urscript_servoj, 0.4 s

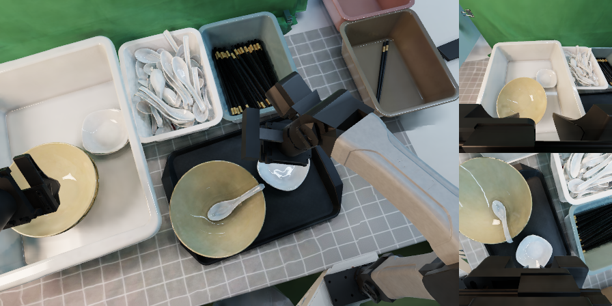R joints 21 97 84 -64 -11 -51, 311 -185 139, 14 25 -96, 96 -29 6, 25. L joints 1 74 78 -48 1 0, 333 304 249, 72 0 -69, 1 -100 1, 74. Camera 154 -12 766, 30 -7 -95, -26 -97 -1
servoj([0.3664, 1.6901, 1.4608, -1.1163, -0.1852, -0.8960]) # right
rq_move(170) # right
servoj([0.0118, 1.2938, 1.3700, -0.8405, 0.0089, -0.0079]) # left
rq_move(1) # left

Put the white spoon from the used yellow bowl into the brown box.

servoj([0.5600, 1.7711, 1.5481, -1.2202, -0.1546, -0.9920]) # right
